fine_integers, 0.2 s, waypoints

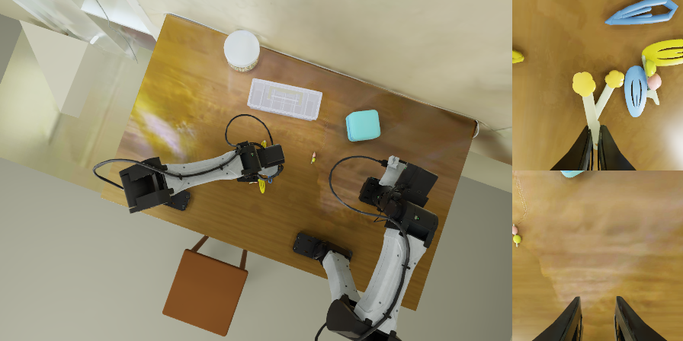R 249 -318 178, 25 1 -97, 1 -100 -1, 27. L 187 42 43, -2 3 -100, -94 -33 1, 8. Camera 157 -3 942, 3 2 -100, 34 -94 -1
24877,-31801,17845,-31090,-113,-3995,2677,18732,4248,4350,-25514,18169,513,763

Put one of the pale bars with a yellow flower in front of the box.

24889,-31789,17850,-31108,-102,-3990,2734,18970,3928,5066,-29537,10654,319,468
